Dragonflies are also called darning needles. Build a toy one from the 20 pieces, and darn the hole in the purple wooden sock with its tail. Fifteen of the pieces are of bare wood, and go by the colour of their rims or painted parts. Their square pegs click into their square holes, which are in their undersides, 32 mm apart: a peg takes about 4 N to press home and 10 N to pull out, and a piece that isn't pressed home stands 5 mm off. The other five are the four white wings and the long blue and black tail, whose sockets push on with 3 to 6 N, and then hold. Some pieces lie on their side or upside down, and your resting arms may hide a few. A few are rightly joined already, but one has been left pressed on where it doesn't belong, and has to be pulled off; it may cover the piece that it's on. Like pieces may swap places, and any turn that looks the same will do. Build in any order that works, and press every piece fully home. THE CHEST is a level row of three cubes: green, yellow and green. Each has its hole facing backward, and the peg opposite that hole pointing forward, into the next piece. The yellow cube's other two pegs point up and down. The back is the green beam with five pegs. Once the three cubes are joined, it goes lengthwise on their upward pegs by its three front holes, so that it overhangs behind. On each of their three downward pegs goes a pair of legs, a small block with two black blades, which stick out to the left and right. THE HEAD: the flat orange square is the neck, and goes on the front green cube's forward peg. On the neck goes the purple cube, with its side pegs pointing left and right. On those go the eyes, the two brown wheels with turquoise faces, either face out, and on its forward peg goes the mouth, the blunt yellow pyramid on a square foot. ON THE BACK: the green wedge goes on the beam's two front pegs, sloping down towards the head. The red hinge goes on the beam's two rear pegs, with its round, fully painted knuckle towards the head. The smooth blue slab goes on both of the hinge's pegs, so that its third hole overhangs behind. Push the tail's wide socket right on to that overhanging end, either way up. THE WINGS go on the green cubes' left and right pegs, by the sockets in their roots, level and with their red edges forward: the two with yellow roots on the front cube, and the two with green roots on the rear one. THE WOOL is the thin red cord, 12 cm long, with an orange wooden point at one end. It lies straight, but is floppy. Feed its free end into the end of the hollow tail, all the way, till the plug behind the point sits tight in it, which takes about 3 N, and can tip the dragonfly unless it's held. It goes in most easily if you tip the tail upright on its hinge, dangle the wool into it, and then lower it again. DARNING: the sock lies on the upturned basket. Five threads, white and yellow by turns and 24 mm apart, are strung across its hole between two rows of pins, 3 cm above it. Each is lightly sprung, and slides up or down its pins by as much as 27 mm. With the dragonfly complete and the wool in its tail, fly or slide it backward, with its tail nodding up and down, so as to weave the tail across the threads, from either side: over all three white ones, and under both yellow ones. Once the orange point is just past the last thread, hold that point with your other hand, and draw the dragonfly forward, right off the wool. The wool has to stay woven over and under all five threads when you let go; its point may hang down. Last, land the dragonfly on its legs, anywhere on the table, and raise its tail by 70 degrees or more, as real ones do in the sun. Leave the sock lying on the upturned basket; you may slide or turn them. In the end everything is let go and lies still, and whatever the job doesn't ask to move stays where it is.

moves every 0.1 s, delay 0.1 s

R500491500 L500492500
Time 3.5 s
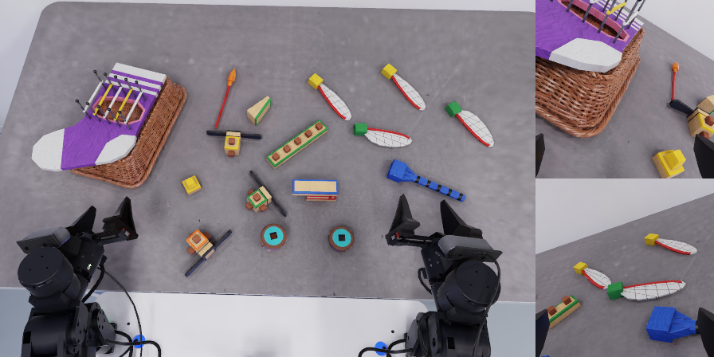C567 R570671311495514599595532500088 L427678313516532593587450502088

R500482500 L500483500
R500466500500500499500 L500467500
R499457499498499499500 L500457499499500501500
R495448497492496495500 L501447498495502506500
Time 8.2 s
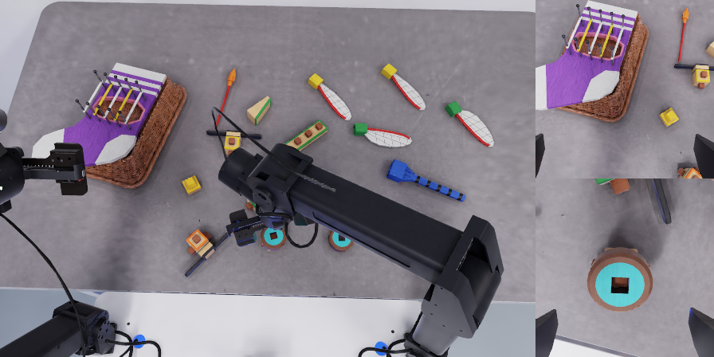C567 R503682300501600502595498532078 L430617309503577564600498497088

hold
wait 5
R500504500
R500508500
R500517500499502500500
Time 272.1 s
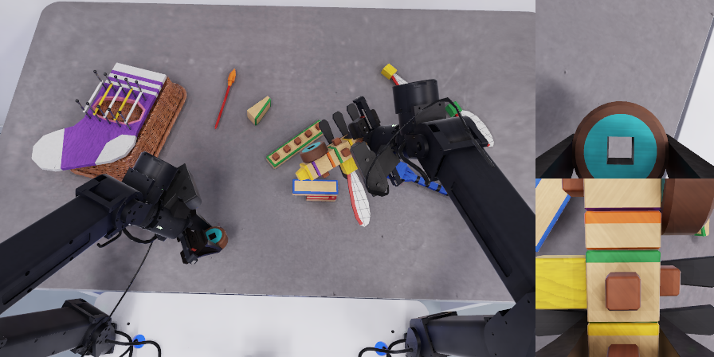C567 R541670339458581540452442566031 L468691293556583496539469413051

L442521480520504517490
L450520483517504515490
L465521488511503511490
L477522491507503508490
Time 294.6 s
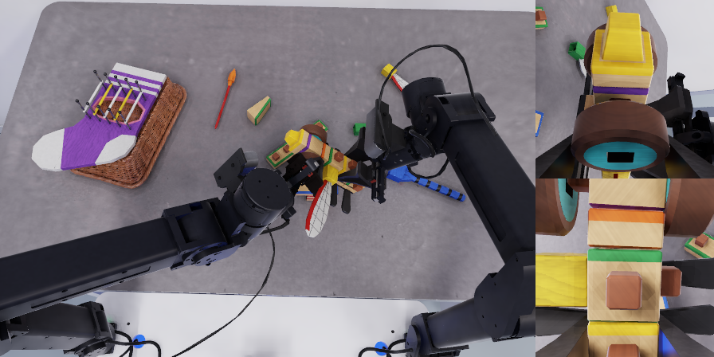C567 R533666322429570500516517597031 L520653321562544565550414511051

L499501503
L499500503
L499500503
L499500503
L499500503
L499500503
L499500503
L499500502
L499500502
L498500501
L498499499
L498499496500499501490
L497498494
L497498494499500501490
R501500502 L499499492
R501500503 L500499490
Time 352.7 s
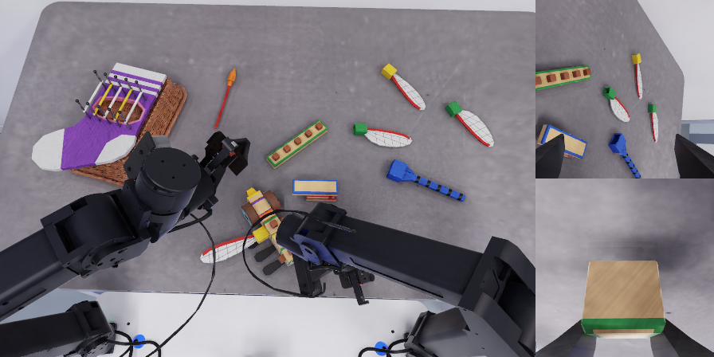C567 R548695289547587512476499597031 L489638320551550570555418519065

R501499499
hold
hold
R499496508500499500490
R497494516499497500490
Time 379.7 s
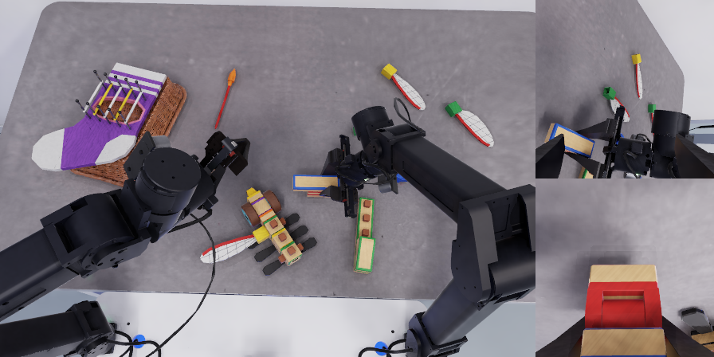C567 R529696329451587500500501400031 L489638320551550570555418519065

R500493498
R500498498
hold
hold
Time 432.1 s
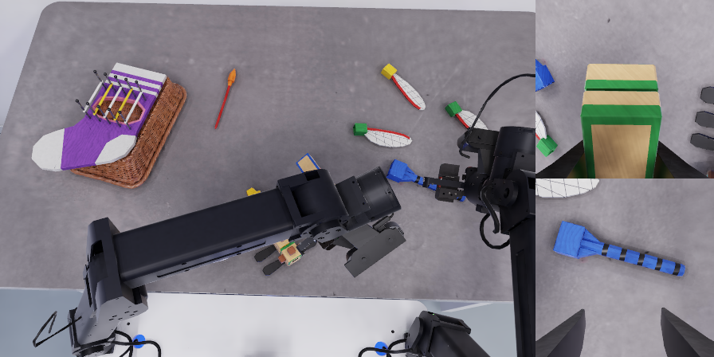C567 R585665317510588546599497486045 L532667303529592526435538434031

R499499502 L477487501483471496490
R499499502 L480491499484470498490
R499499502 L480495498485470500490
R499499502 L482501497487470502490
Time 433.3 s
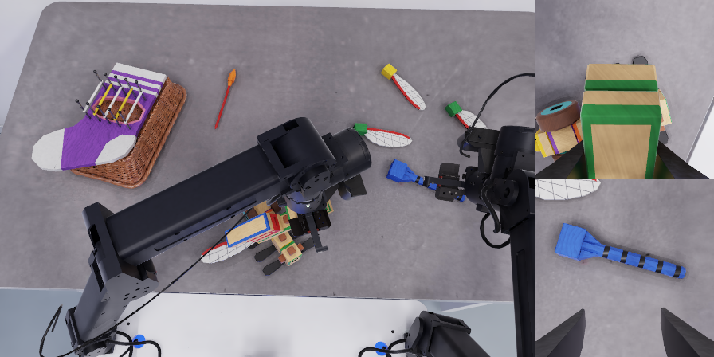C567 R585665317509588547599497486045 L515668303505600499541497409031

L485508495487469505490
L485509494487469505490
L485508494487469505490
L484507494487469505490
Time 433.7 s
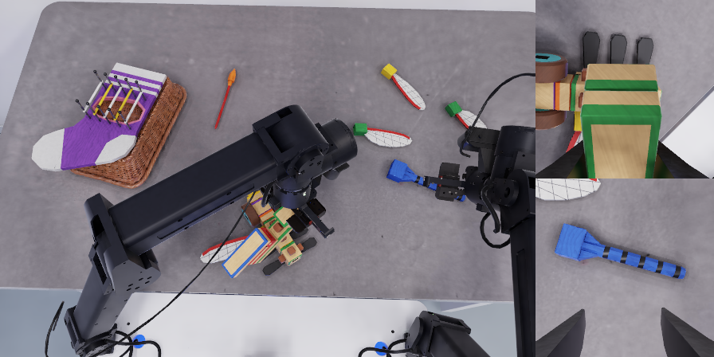C567 R585665317509588547599497486045 L510671303502599486574489433031

L484506494487469504490
L485505494487469504490
L486504495487469503490
L487505495487470503490
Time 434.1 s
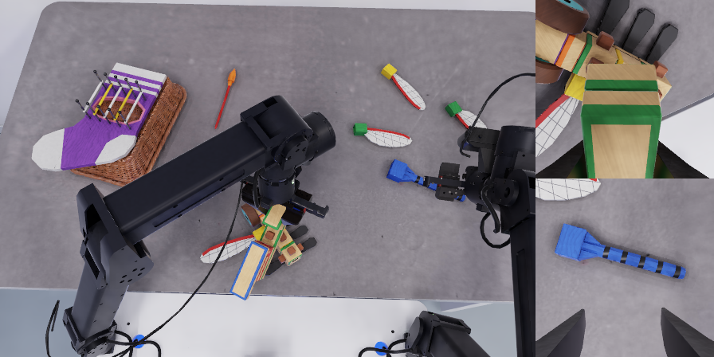C567 R585665317509588547599497486045 L505674303504596474592486464031

L487504495488470504490
L487504494488469504490
L487504494487469503490
L488504495487469503490
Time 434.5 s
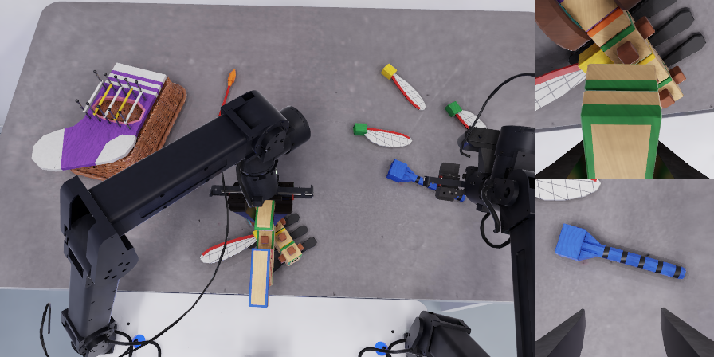C567 R585665317509588547599497486045 L499677302513592462599490509031

L488504495487470503490
L489503495489473503490
L491501494490476503490
L494500495492481502490
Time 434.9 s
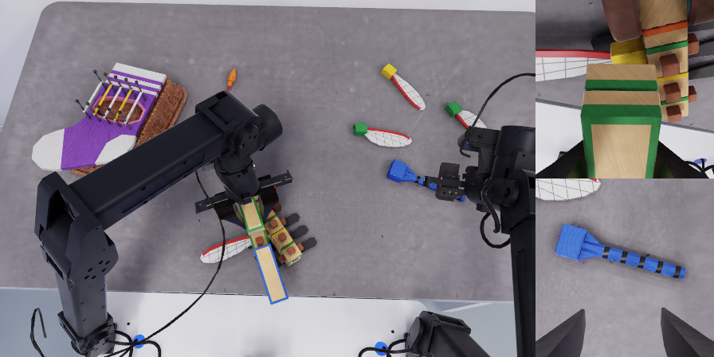C567 R585665317509588547599497486045 L495680302522588458592496539031

L495500495493485501490
L497499496494490501490
L498498496496493500490
L498498495497497500490
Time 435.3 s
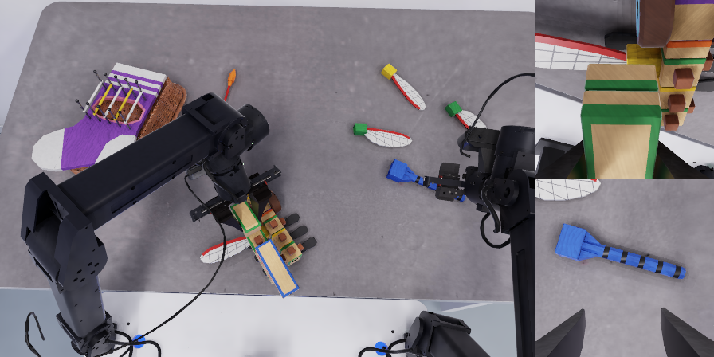C567 R585665317509588547599497486045 L494680302527586457585500553031

L499498495
L499497496
L499497496
L499497495
L499498495
L499498495
L499498495
L499498495
L499498495
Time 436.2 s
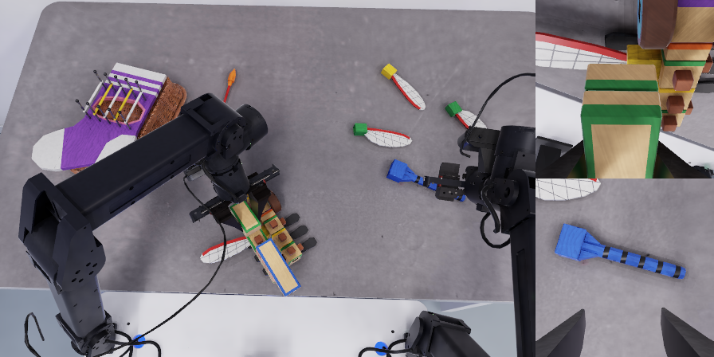C567 R585665317509588547599497486045 L494680302527586457585500553031

L498498496
L499499497
L499499498
hold
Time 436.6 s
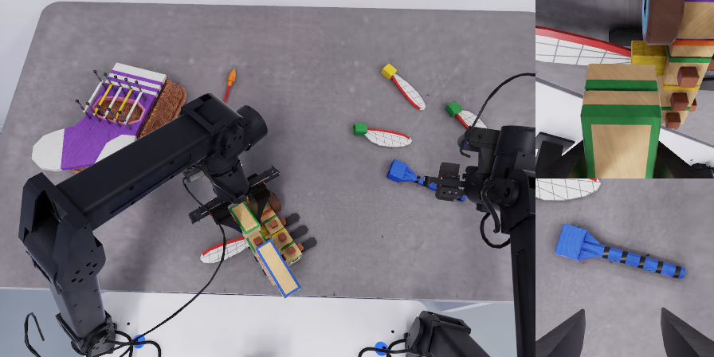C567 R585665317509588547599497486045 L493680301527585455584501553031

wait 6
L508502500
L516504500
L529509500500499499490
L537513500
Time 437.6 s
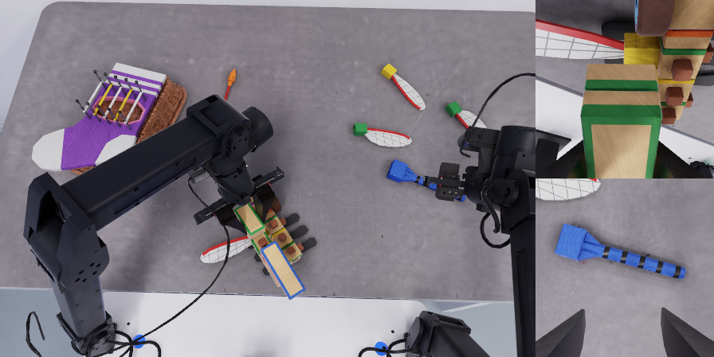C567 R585665317509588547599497486045 L500681301527585455585501553031

L535514501
L528513501
L515512502
L508511502
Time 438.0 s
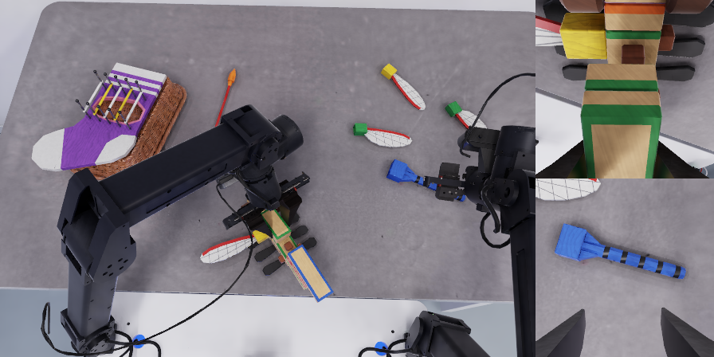C567 R585665317509588547599497486045 L509686300528585455584501554031

L503507502
L502505501
L502504501
L502503501
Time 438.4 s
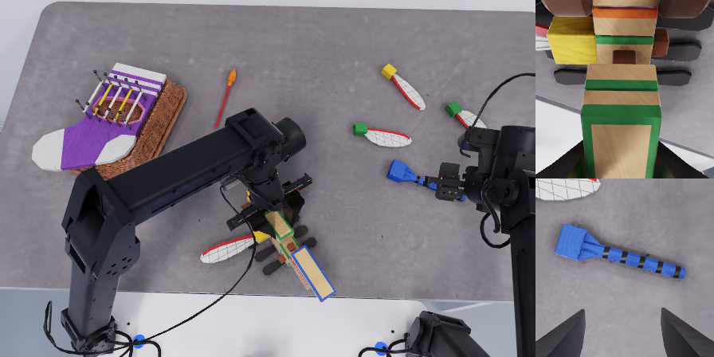C567 R585665317509588547599497486045 L509686300528585455584501554031

L502503501
L502503501
L502503501
L502503501
L502502500
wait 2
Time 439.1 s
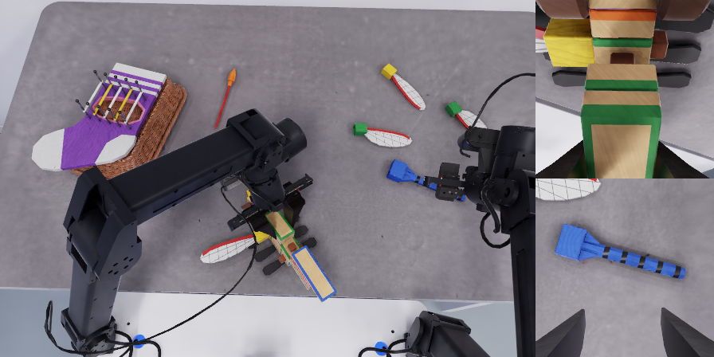C567 R585665317509588547599497486045 L509687300528585455584500554031

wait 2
L500502501499500499490
L500503501498499499490
L499504501
L499504501
L500504501
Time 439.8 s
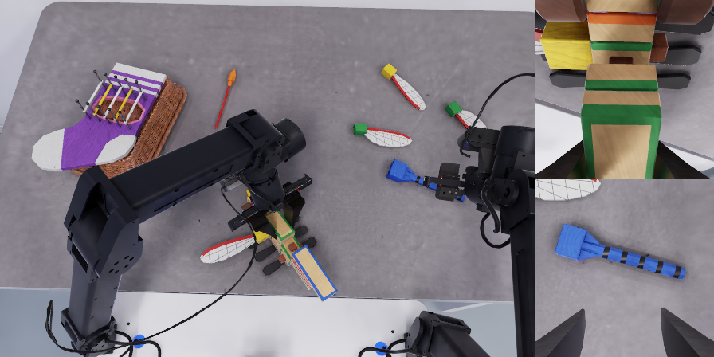C567 R585665317509588547599497486045 L509688301529584455584501555031

L500504500
L499505501
L499506501500500501490
L499504501
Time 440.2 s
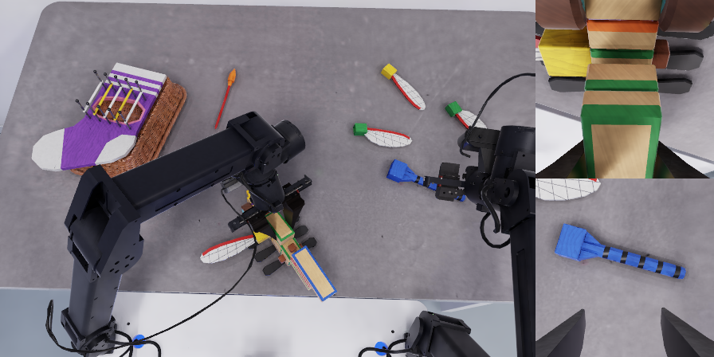C567 R585665317509588547599497486045 L509690301529584454584501555031

L499502501
L499501501
L499501501
L499502501
L499502501
L499501501
L499501501
L499502501
L499502501
L499501501
L499501501
L498502501
L499502501
L499501501
L499501501
L499502501
L499502501
L499501501
L499501501
L499501501
L498502501
L499502501
L499502501
L499501501
L498505501
L497509502501500502490
L497511502
L495514503502501504490
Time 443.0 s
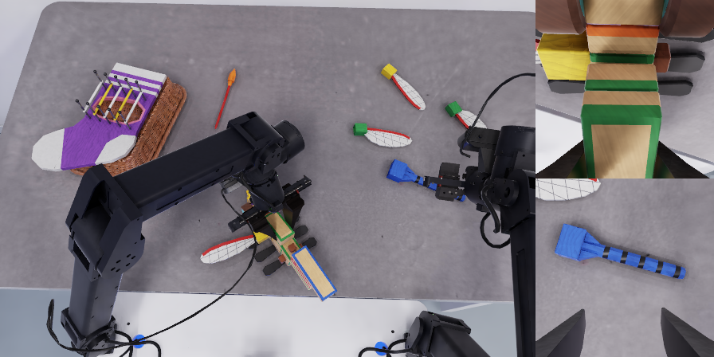C567 R585665317509588547599497486045 L509690301530583454583501555031

L494517504503501505490
L494517504503501506490
L492519505504501507490
L490522505505502508490
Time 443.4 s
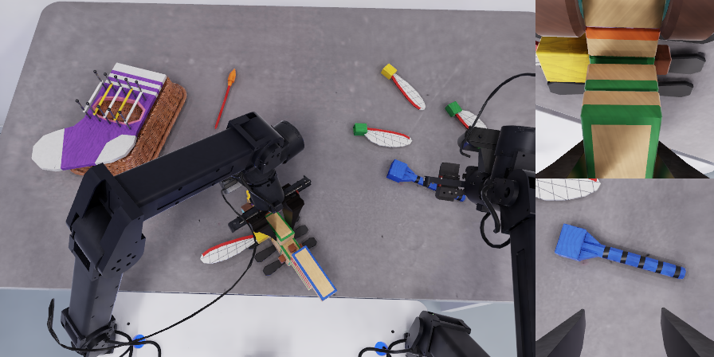C567 R585665317509588547599497486045 L509691301530583453583502555031

L490522506505502508490
L488523506505502510490
L485526507506502511490
L485526507506502511490
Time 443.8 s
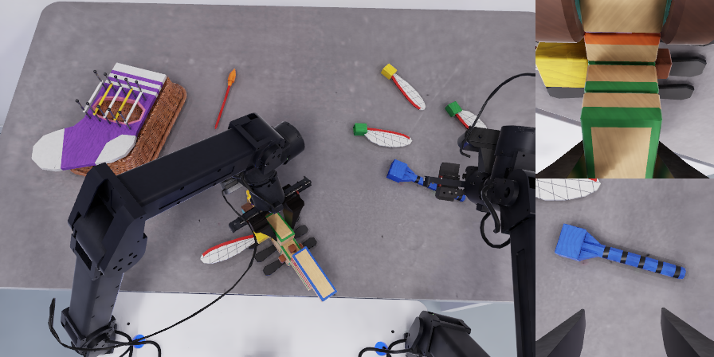C567 R585665317509588547599497486045 L509691301529583453583502555031

L484528509507502512490
L482532510508502514490
L482532510508502514490
L480535511508503515490
L478538512509503516490
L477538512509503516490
L475541513510503517490
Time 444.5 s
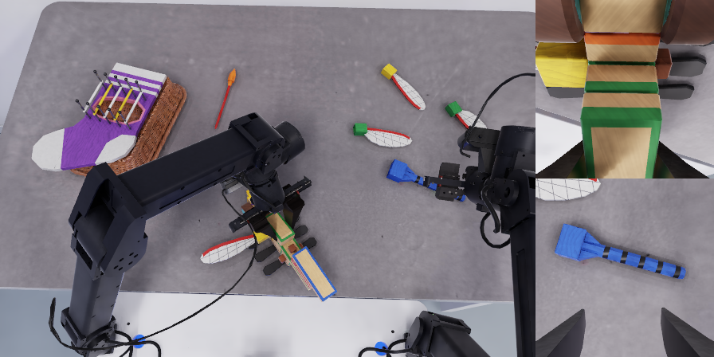C567 R585665317509588547599497486045 L509691301529583453583502555031

L473544514511503519490
L500500500500500500490
hold
L498505499
L498506500
R499497509500498500500 L498506500500500502515
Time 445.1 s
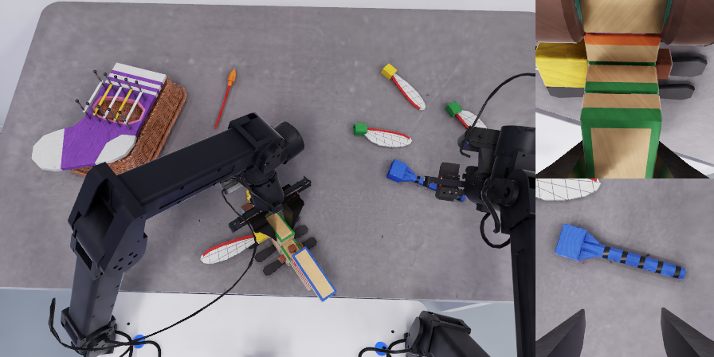C567 R585665317509588547599497486045 L509691301530583453583502555031

R498495518501495501500 L498506500500500502515
R496493533502490502500 L495497504500500502511
R495492544502487503500 L493485510
R495493557503484504500 L490476514
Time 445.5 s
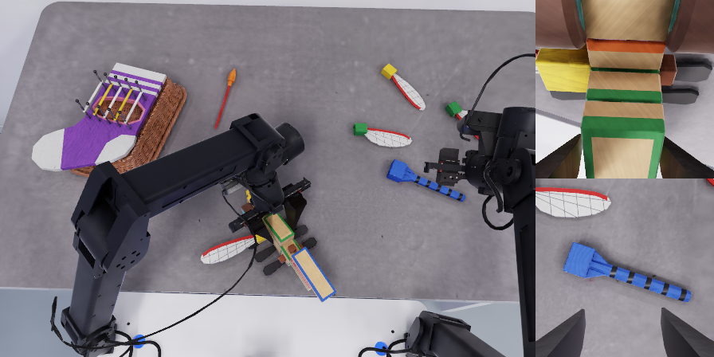C567 R585662332501587549600500498045 L509689302529583452583503556044

R495496563504481504500 L487473515
R495502566506480504500 L487476513
R495506566506480504500 L488480510
R496512566507480504500 L492489505
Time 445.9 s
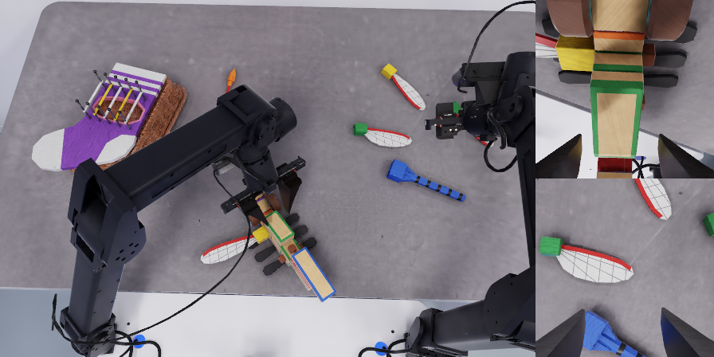C567 R584663357484583553597505522045 L505680308529583452583503556044

R496517564507479504500 L495496501
R496524561508479504500 L496500500
R496529559508480504500 L497500501
R496536556509480504500 L497500501
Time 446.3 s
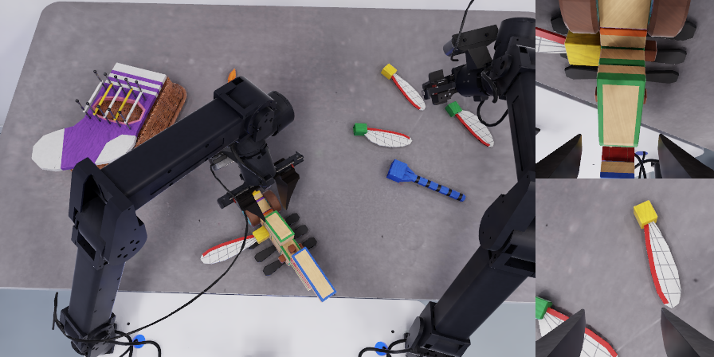C567 R585671379469578555590505543045 L505680308529583452583504556044

R496541553510480503500 L497500501
R496541543510482503500 L497500501
R495538534509484503500 L498500501
R496530524508487503500 L498500501
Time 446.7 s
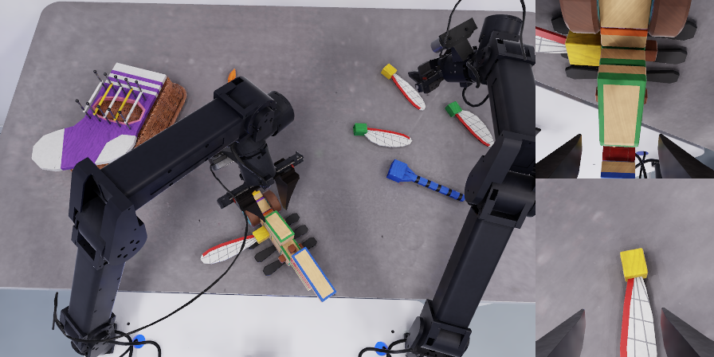C567 R584688398454569555577501563045 L505680307529583452583504556044

R496527517506489503500
R497519511504493502500
R498515506502495502500
R498509502501497502500
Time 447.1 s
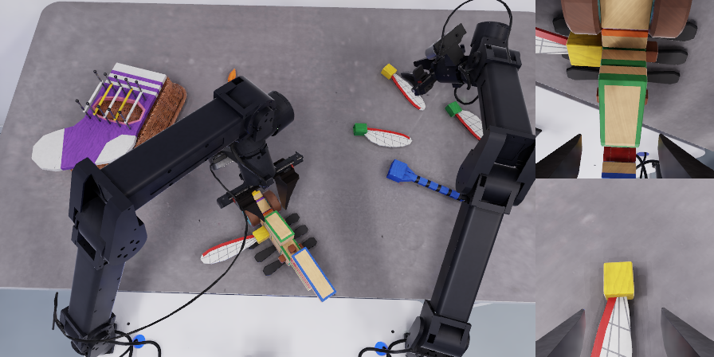C567 R584694402449566555572498569045 L505679308528583452583504556044

R498507499
R498506499
R498506498
R498505498
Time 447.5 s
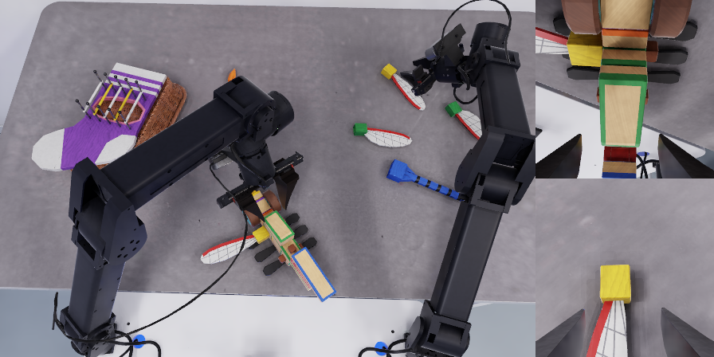C567 R584694403448565556572498570045 L505679308528583452583504556044

R498506498
R498506498
R498505498
R498505498
R498506498
R498505498
R498505498
R498506498
R498506498
R498506498
R498505498
R498505498
R498506498
R498506498
R498505498
R498505498
R498506498
R498505498
R498506498
R498506498
R495507500
R493509502
R488513506
R485514507499498501500
R488513505
R492513504
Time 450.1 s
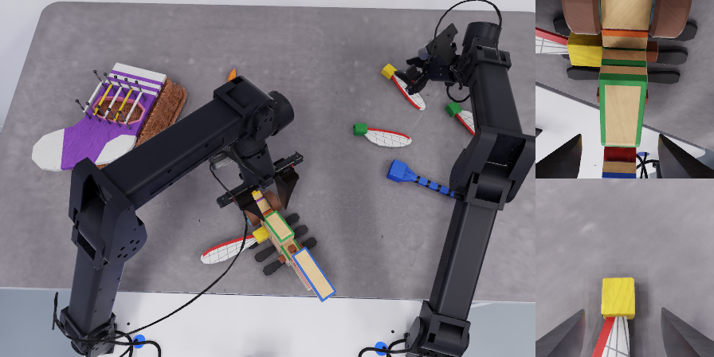C567 R580696405447564555570497571045 L505679308528583452583504556044

R495513504
R495513502
R494512502
R494512503
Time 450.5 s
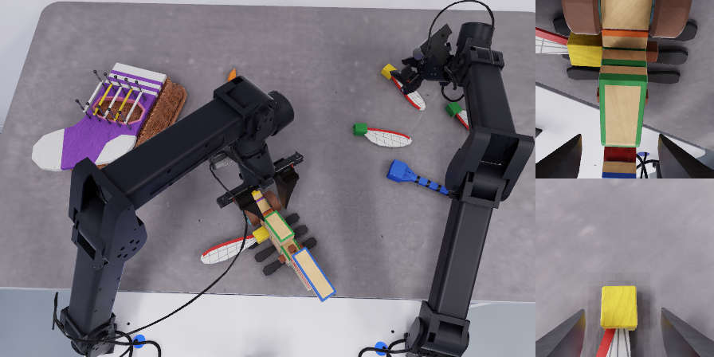C567 R579698407447564555570497571045 L505679308528583452583504556044

R494513503
R494513502
R496510501
R497508500
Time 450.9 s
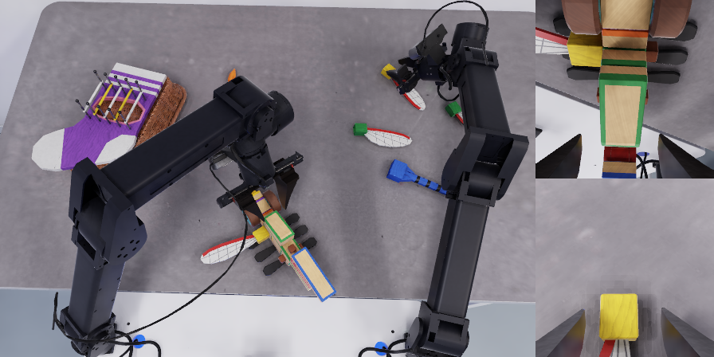C567 R578699408447564555570497571045 L505679308528583452583504556044

R498508499
R498509498
R498508498
R498508498
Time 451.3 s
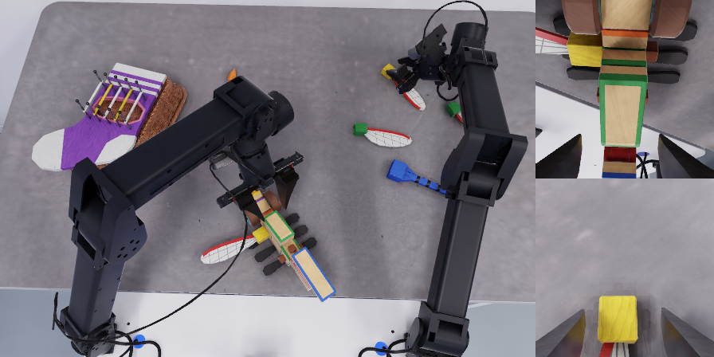C567 R578700408447564555570497571045 L505679308528583452583504556044

R498508499
R498507499
R498508498
R498509498
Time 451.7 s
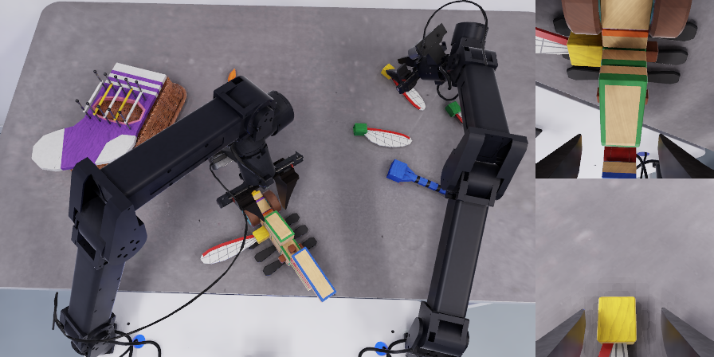C567 R578699408447564556570497571045 L505679308528583452583504556044

R498508498
R498507498
R498508498
R498509498
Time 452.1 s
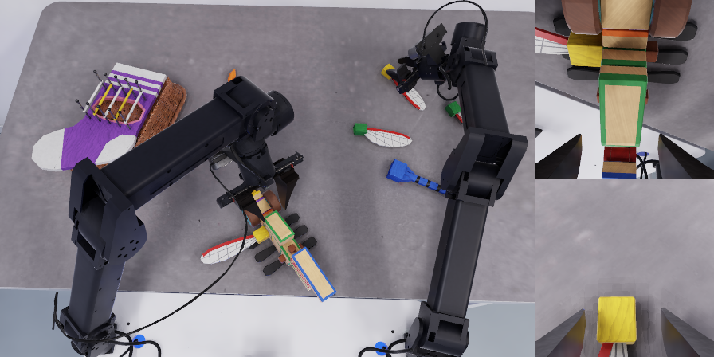C567 R578699408447564556570497571045 L505679308528583452583504556044

R498509497
R498509497
R498509498
R498507498
R498507498
R498508498
R498508498
R498507498
R498507498
R498507498
R498507498
R498507498
R499507498
R499507498
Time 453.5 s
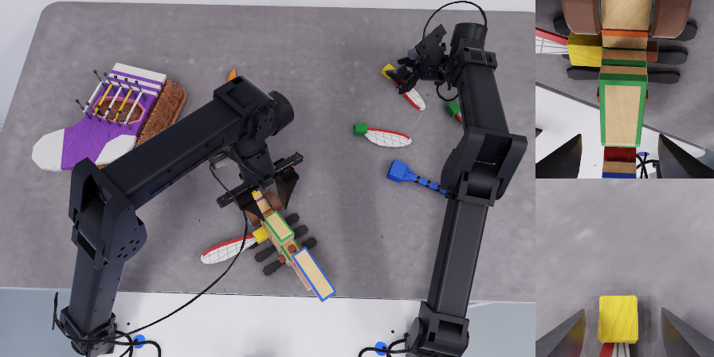C567 R578700408447564555570497571045 L505679308528583452583504556044

R499505499
R499504499
R499504499
R499503499
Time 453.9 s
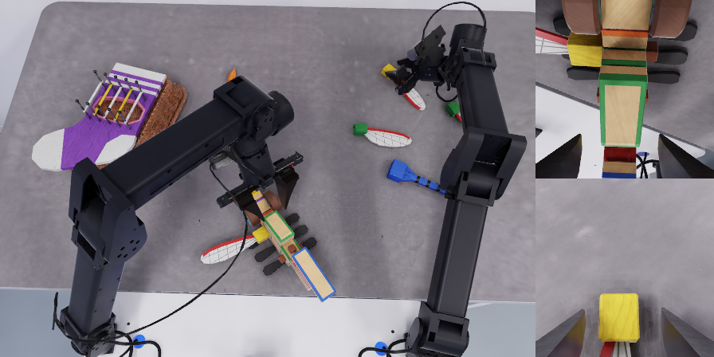C567 R578701408447565555570498571045 L505679308528583452583504556044

R499504499
R499504499
R499503499
R499503499
R499504499
R499503499
R499503499
R499503499
R499503499
R499503499
R499503499
R499502499
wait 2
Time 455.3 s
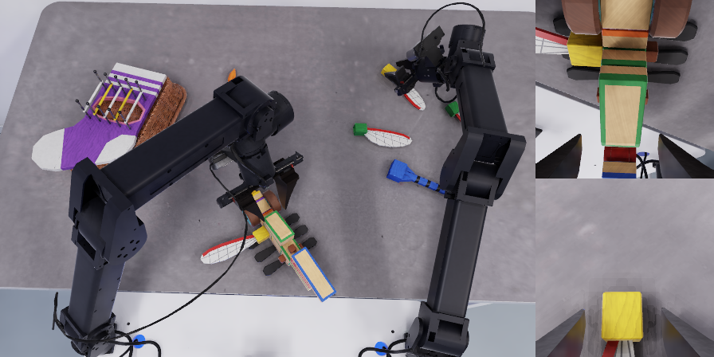C567 R577702407447565554570499571045 L505679308528583452583504556044

hold
hold
R499501503
R497503504
R495506505
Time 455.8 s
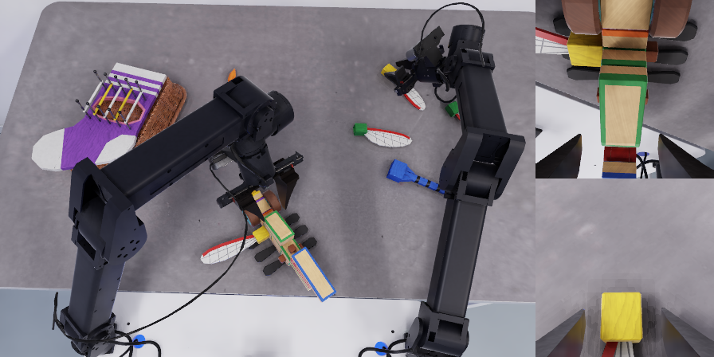C567 R577702408447565554570498571045 L505679308528583452583504556044

R495508505499501499500
R497505503
R499502501
R501501500500500500463
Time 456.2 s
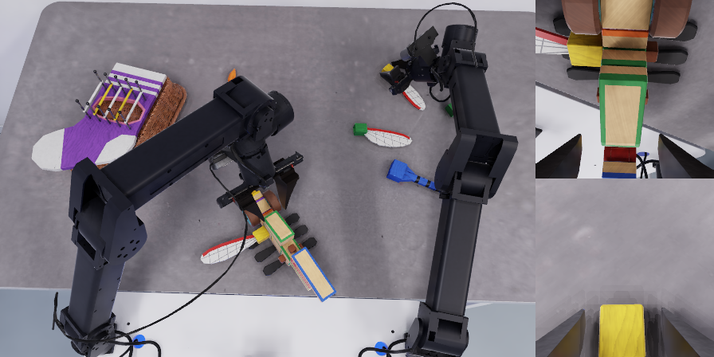C567 R575703410448565555571498570038 L505679308528583452583504556044

R501502499500500500463
R501502499500500500477
R501502500499500500486
R501501500499500500486
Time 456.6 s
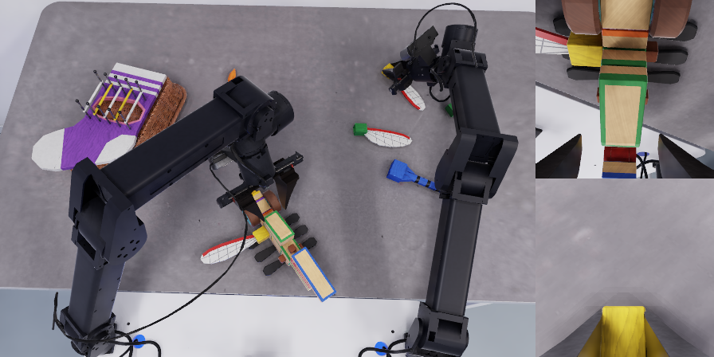C567 R575703410448565555571498570023 L505679308528583452583504556044

R501502499499500500486
R501500499
R501497499
R501491499
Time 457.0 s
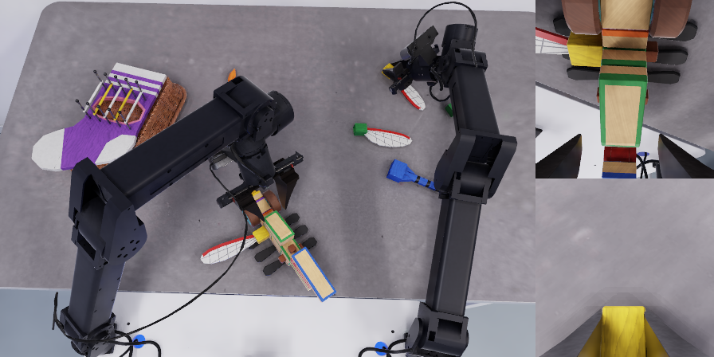C567 R575703410448566554571499570023 L505679308528583452583504556044

R501485499
R501481499
R501478499
R501487499
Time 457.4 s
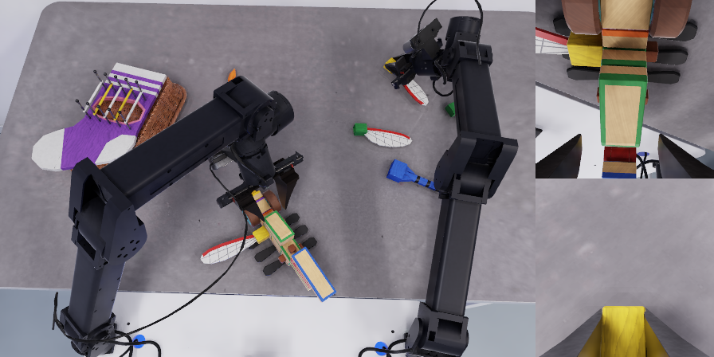C567 R575695410448565555571497570023 L505679308528583452583504556044

R501499497
R501505497
R501503499
hold
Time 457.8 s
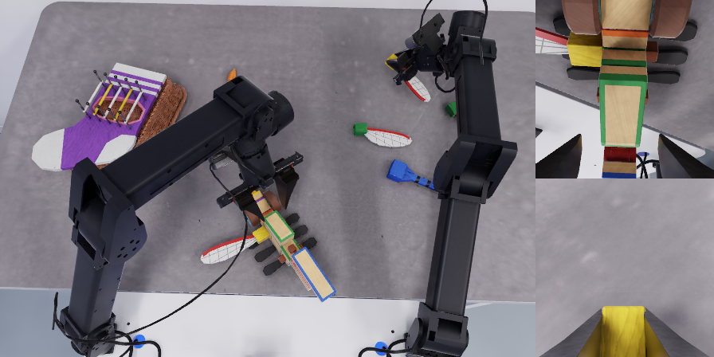C567 R575695410448566554571498570023 L505679308528583452583504556044

R501501499
R501502499
hold
R502498500
